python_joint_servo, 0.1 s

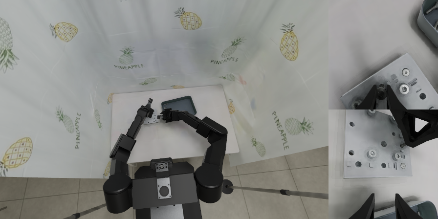R joints -51 26 71 -74 -15 33 19, 506 -23 78, 36 61 -71, 89 1 46, 23. L joints 36 -10 -38 71 25 1 -66, 558 71 73, 45 -20 -87, -49 -87 -6, 11. Camera 30 -17 1292, 40 -2 -92, -10 -100 -2
right.servo_j([-0.882, 0.453, 1.241, -1.300, -0.257, 0.582, 0.329])
right.gripper.move(0.023)
left.servo_j([0.629, -0.181, -0.662, 1.241, 0.442, 0.016, -1.155])
left.gripper.move(0.011)

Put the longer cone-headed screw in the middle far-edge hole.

right.gripper.move(0.024)
left.servo_j([0.628, -0.181, -0.661, 1.232, 0.446, 0.012, -1.144])
left.gripper.move(0.005)
